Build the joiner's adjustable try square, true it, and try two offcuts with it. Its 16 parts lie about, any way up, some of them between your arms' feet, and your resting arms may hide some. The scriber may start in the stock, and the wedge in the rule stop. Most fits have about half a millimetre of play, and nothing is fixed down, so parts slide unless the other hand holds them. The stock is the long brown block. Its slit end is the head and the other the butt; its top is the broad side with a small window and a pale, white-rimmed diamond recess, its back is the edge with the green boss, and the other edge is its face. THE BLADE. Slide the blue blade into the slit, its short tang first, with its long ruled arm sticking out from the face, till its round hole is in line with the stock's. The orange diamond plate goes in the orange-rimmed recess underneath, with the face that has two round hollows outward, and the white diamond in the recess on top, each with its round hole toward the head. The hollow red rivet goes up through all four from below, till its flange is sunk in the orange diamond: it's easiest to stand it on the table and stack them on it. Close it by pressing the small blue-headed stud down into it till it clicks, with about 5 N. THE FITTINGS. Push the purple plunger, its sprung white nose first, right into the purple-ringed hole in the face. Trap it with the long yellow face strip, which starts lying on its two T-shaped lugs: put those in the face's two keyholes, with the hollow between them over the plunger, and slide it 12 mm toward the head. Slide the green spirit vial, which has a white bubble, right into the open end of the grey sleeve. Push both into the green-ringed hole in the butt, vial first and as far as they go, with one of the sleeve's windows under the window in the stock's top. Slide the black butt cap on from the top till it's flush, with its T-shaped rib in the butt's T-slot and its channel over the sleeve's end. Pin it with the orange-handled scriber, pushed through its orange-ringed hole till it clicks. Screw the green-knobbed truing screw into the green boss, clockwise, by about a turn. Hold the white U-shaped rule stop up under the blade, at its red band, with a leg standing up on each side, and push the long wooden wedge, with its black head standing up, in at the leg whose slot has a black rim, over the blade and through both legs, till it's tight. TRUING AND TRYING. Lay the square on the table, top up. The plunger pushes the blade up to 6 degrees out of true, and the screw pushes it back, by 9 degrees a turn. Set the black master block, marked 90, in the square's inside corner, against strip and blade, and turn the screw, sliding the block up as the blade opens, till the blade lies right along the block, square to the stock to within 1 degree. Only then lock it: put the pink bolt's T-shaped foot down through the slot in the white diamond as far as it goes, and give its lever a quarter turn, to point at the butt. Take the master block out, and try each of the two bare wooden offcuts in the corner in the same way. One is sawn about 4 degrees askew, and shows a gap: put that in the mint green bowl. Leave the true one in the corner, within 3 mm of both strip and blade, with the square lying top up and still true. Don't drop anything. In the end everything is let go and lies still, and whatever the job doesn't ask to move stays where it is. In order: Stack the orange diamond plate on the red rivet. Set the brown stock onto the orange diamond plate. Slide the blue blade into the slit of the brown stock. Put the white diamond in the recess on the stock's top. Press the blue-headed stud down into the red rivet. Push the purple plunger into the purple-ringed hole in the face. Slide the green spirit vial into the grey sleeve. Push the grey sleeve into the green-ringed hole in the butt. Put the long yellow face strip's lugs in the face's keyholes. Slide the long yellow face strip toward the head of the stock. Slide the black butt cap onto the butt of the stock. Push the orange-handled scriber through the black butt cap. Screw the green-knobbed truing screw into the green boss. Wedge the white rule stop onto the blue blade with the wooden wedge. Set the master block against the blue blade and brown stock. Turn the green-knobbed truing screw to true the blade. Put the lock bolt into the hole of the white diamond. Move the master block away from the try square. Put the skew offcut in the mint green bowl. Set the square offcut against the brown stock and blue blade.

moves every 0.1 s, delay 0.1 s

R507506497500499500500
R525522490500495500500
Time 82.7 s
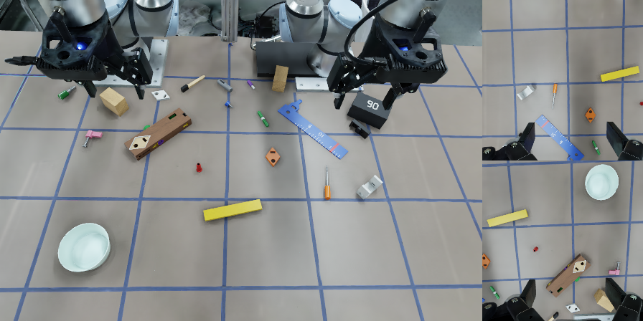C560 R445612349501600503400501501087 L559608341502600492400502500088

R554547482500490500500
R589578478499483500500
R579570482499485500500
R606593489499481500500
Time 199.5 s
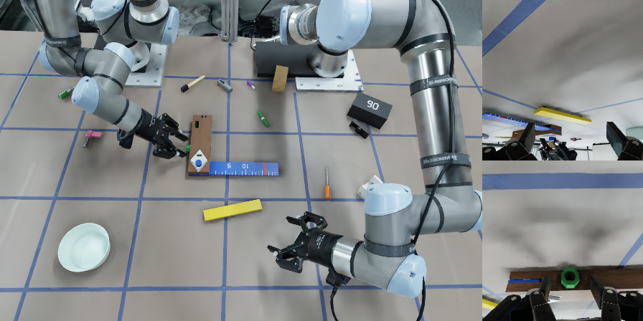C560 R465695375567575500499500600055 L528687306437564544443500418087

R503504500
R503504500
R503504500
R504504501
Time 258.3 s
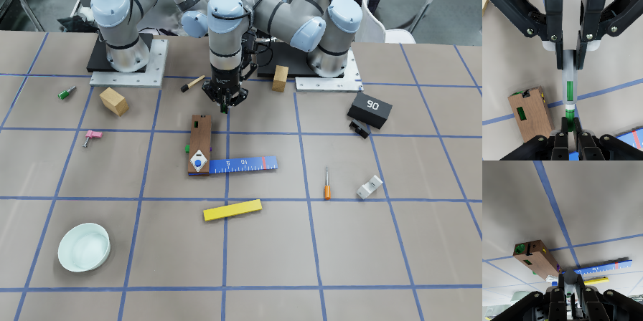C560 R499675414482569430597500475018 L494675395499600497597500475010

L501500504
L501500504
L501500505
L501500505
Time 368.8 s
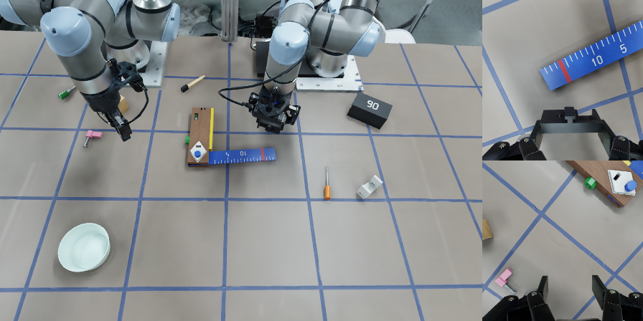C560 R426665367500600500565500424059 L523679387501600508404498529070

L423503536503487500490
L431503535503488500490
L440502534502490500490
L450502530502491500490
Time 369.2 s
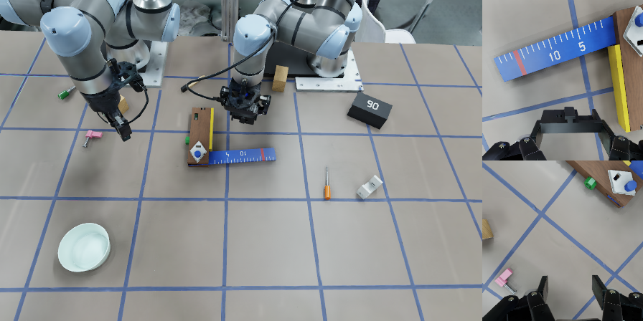C560 R426665367500600500565500424059 L505680396500600510402498519070

L461502526502493500490
L472501519501495500490
L482501513501497500490
L490500508
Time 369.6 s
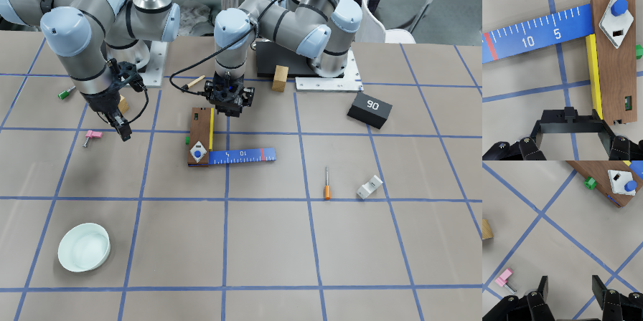C560 R426665367500600500565500424059 L496680401499599511401498513070

L494500504
L497500502
L498500501
hold
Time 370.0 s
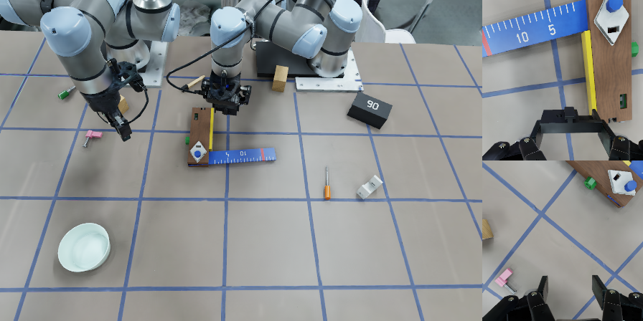C560 R426665367500600500565500424059 L495681402499599511401498512070

hold
L493502505500499500490
L478509517501496499490
L460519534502493499490
L444527549502490498490
L439531558503488498490
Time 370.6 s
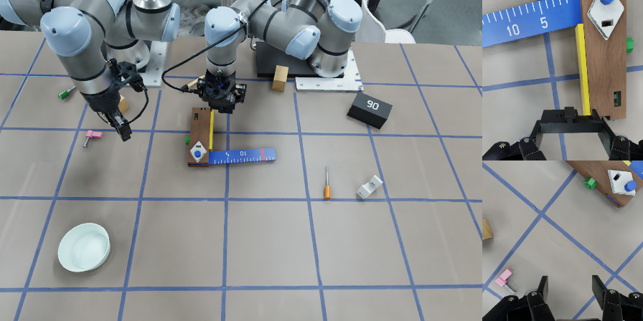C560 R426665367500600500565500424059 L490683406499599512400498510070

L447528554502490498490
L462520540502492498490
L477513525501495499490
L488507513
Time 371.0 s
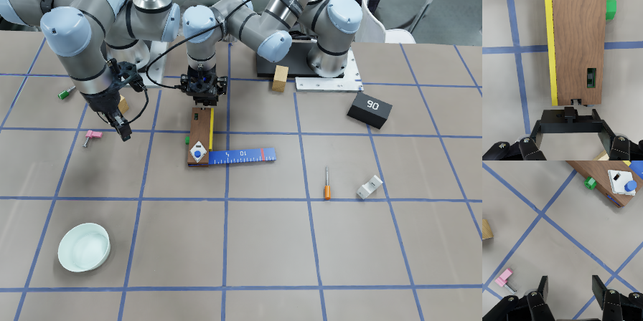C560 R426665367500600500565500424059 L477689419500599514400500501070

L495503506
L498501502
hold
hold
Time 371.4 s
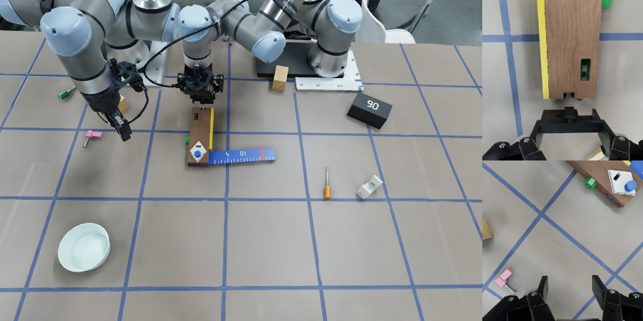C560 R426665367500600500565500424059 L475690421500599514400500499070

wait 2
L500501499
L500501498
L500502497
L501502497
L500502496
L500502496
L500502496
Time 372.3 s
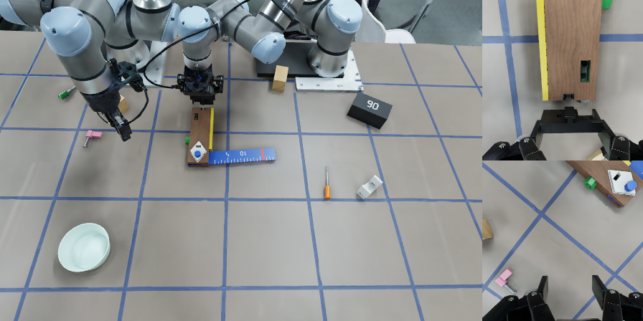C560 R426665367500600500565500424059 L475691420500599514400500499070

L500502496
L500502496
L501502495
L501501495
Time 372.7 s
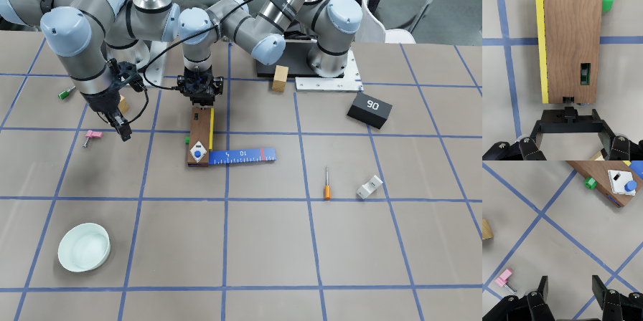C560 R426665367500600500565500424059 L475691420500599514400500499070

L501501495
L500501495
L500500495
L500500495
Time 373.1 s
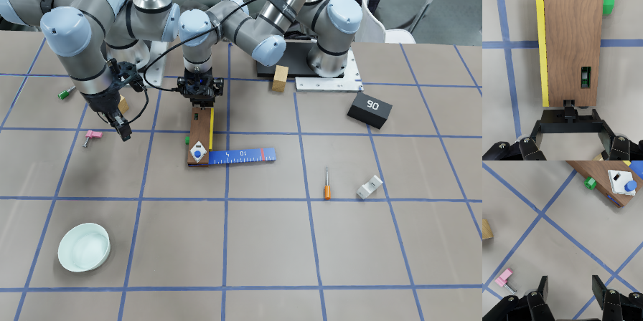C560 R426665367500600500565500424059 L475692419500599514400500499070

L500500496
L500500497
L501500498
hold
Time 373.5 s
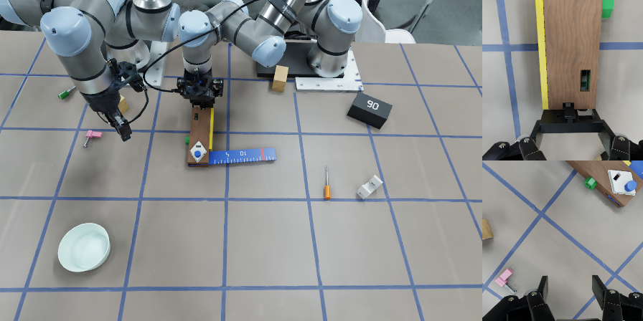C560 R426665367500600500565500424059 L475692418500599514400500499070

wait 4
L500501500
L500502500
L499503500499500500490
L499504500
L500504501
L500505502
L500505502
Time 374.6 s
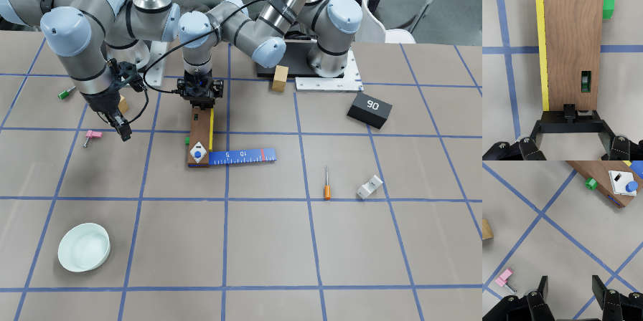C560 R426665367500600500565500424059 L475692417500599514400500499070

L500505502
L500505502
L500504502
L500505502
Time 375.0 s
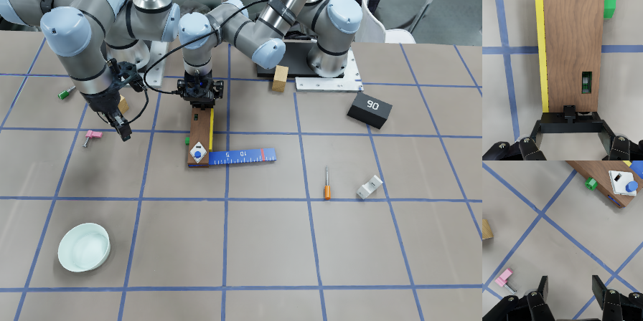C560 R426665367500600500565500424059 L475693417500599513400500499070

L500505502
L500505502
L500505502
L500505502
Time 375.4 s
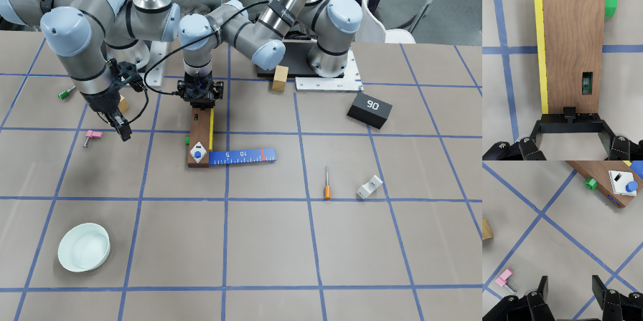C560 R426665367500600500565500424059 L475694417500599513400500499070

L500505502
L500505502
L500505502
L500505502
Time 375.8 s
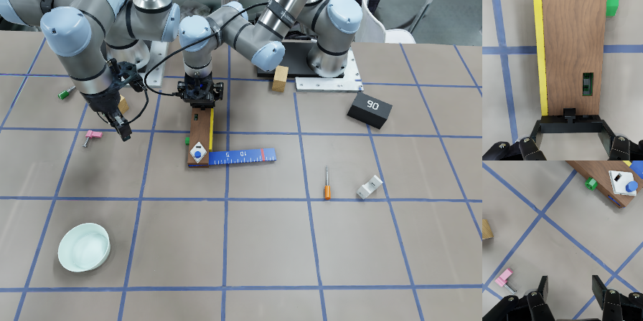C560 R426665367500600500565500424059 L475695417500599513400500499070

L500504502
L500504502
L501505502
L501505502
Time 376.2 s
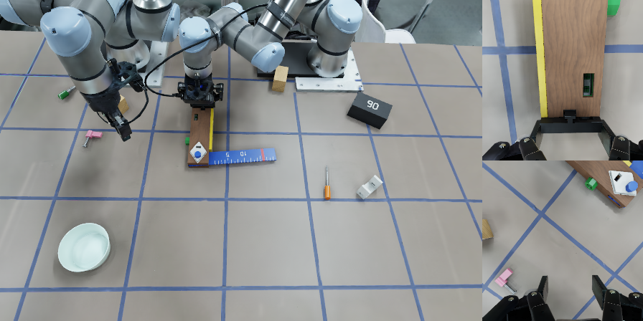C560 R426665367500600500565500424059 L475696417500599513400500499070

L501505502
L500505502
L500505502
L500505502
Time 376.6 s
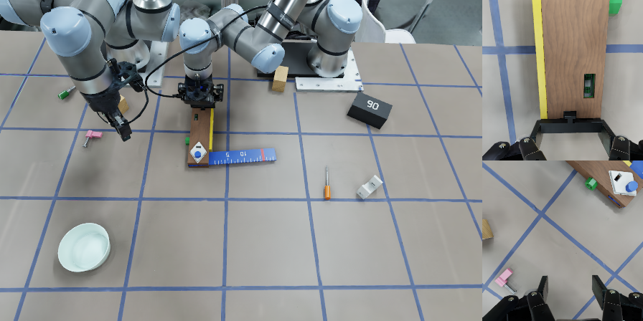C560 R426665367500600500565500424059 L475697417500599513400500499070

L500505502
L500505502
L500504502
L500503502
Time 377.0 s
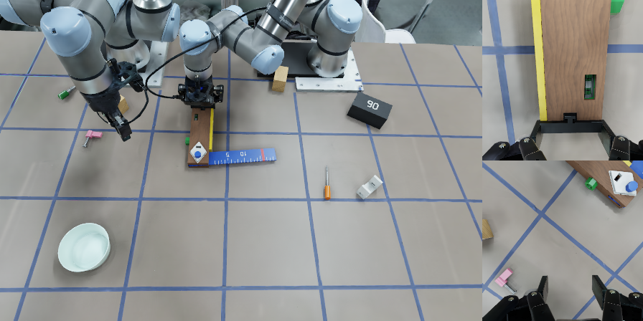C560 R426665367500600500565500424059 L475698417500599513400500499070

L500503502
L500502502
L500502502
hold
